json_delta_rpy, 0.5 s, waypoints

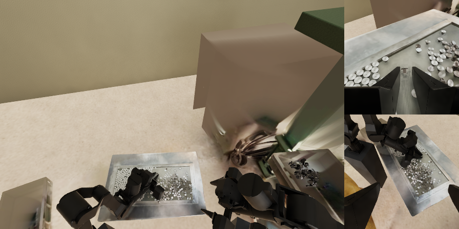R 104 -115 277, 36 66 -66, 88 -48 -1, 86. L 291 84 10, 70 -55 -46, -62 -79 0, 14. Camera -51 1 847, 67 -2 -74, -4 -100 -2

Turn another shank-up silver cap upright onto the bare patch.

{"right": {"position": {"x": -0.2, "y": -0.2, "z": -0.1}}, "left": {"position": {"x": 4.7, "y": -3.0, "z": 11.9}, "rotation": {"roll": 18.2, "pitch": 21.9, "yaw": 3.8}}}
